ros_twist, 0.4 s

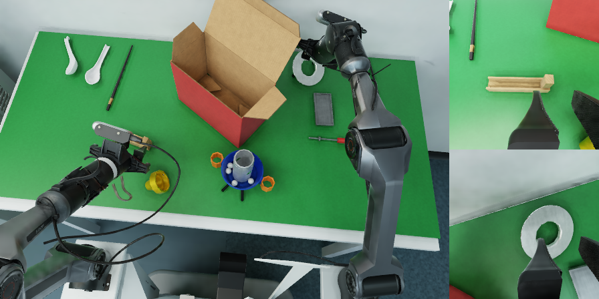R 570 -219 94, 43 1 -90, -25 -96 -13, 46. L 277 244 81, 68 -19 -71, -29 -96 -1, 42. Camera -30 1 861, 38 2 -93, 7 -100 0

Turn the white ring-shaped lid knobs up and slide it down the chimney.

right_twist: {linear: {x: -0.004, y: 0.029, z: -0.001}, angular: {x: 0.27, y: 0.01, z: 0.25}}
right_gripper: {position: 0.048}
left_twist: {linear: {x: 0.000, y: 0.000, z: 0.000}, angular: {x: 0.00, y: 0.00, z: 0.00}}
left_gripper: {position: 0.042}
